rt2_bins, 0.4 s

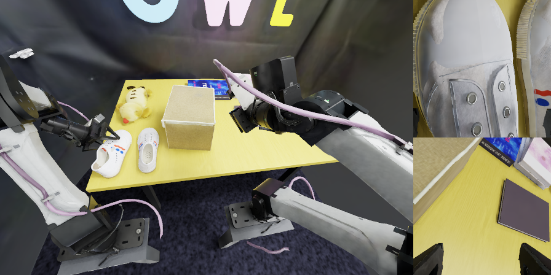R 240 -192 271, 81 -6 -58, 27 -84 47, 55. L 345 299 50, 15 -63 -76, -9 -77 63, 90. Camera -98 7 549, 64 -17 -75, -17 -98 8

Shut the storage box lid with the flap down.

0 128 128 128 128 128 128 98 127 136 179 148 127 129 0
